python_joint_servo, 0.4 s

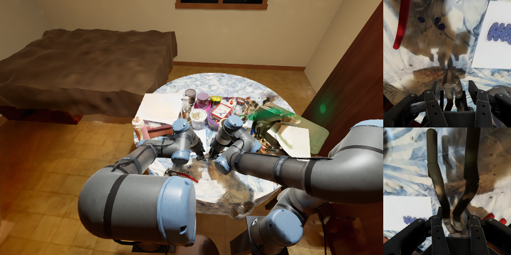R joints -47 -91 -132 -36 102 132, 373 -20 82, -1 28 -96, -100 -4 0, 38. L joints -93 -86 -136 -45 68 -98, 370 19 89, 5 -38 -92, 100 7 2, 55. Camera -125 64 937, 64 3 -77, 3 -100 -2
right.servo_j([-0.812, -1.592, -2.306, -0.624, 1.777, 2.295])
right.gripper.move(0.038)
left.servo_j([-1.619, -1.502, -2.367, -0.779, 1.190, -1.712])
left.gripper.move(0.055)

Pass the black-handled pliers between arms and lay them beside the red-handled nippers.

right.gripper.move(0.000)
left.servo_j([-1.624, -1.512, -2.373, -0.764, 1.191, -1.717])
